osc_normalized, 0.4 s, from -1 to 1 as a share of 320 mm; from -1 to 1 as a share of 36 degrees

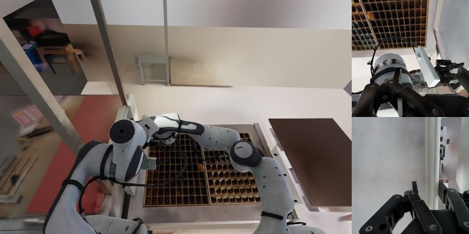R 543 417 245, -5 97 -25, 0 25 97, 36. L 350 237 390, 47 0 -88, -1 100 0, 88. Camera -98 80 1067, 68 3 -74, 4 -100 0

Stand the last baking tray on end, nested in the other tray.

[0.007, -0.135, 0.036, -0.007, -0.001, 0.007, 0.04, 0.000, 0.000, 0.000, 0.000, 0.000, 0.000, -1.00]
